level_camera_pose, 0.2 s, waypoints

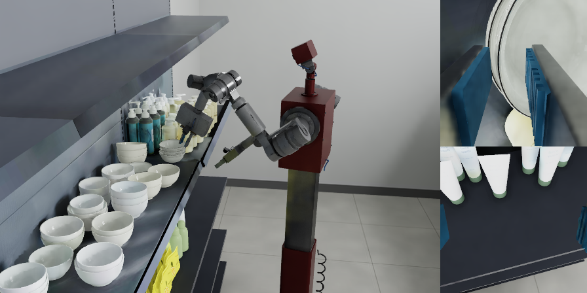R 1 999 2464, -69 67 27, 38 2 93, 74. L -157 698 1967, -38 91 19, -83 -42 36, 20. Base. Camera 791, 0 34 94, 100 0 0
R500750866431567527538502593074 L461675742462591519417458536020 B500500500

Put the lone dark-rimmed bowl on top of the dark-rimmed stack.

L461669740462591519417458535028
